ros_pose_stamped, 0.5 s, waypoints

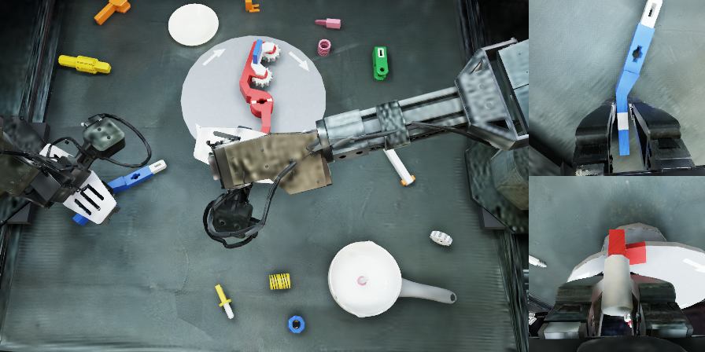R 13 -12 127, 46 -12 -88, 26 96 1, 12. L -39 261 15, 20 -16 -97, -63 -77 0, 12. Camera -263 -23 776, 33 1 -95, 2 -100 0
right_pose: {position: {x: 0.0127, y: -0.0120, z: 0.1267}, orientation: {x: 0.130, y: 0.961, z: -0.029, w: 0.241}}
right_gripper: {position: 0.0121}
left_pose: {position: {x: -0.0385, y: 0.2612, z: 0.0148}, orientation: {x: 0.934, y: -0.334, z: 0.121, w: 0.042}}
left_gripper: {position: 0.0118}

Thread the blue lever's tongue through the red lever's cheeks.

right_pose: {position: {x: 0.0130, y: -0.0119, z: 0.1279}, orientation: {x: 0.130, y: 0.961, z: -0.030, w: 0.241}}
right_gripper: {position: 0.0253}
left_pose: {position: {x: -0.0389, y: 0.2607, z: 0.0151}, orientation: {x: 0.934, y: -0.332, z: 0.126, w: 0.039}}
left_gripper: {position: 0.0000}
